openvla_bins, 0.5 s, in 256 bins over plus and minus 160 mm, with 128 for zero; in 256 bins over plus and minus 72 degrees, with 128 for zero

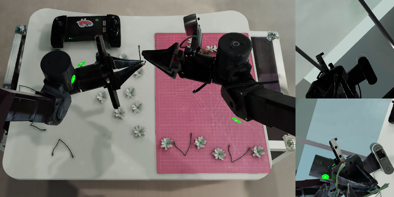R 0 -92 696, -94 -24 23, 20 15 97, 22. L -19 -80 741, 95 -27 16, -21 -92 -32, 3. Camera 845, 1 -42 -91

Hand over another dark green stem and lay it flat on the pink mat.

121 127 130 128 128 128 0 128 128 128 128 128 128 0
